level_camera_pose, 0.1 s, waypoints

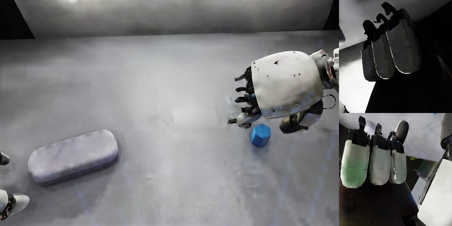R 152 433 279, -5 100 -6, 100 4 -8, 50, tips 16 105 82, 17 30 88, 22 76 16, 40 75 8, 57 72 -1. L -306 469 193, 64 61 47, -59 0 81, 78, tips 30 -120 77, 32 -16 80, 18 -74 12, 32 -73 -2, 46 -74 -15. Camera 497, -4 81 58, 100 5 0
R538608320495600494600504492050t500500500i500500500m500500500r500500500l500500500 L424617298564561547441500581078t500500500i500500500m500500500r500500500l500500500

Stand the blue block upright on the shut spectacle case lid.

R538609320495600493600504491057t500499500i500501500 L423617299565560547441500581082i500499500
